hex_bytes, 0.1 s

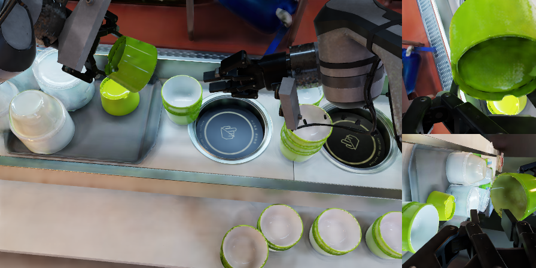R 23 595 455, -94 33 5, -33 -94 2, 36. L -184 565 501, 46 84 29, -40 48 -78, 83. Camera 961, 0 88 48, 100 0 0

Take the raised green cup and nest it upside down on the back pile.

7A77A78529597FC7FC98D73380487972A6CB82983F
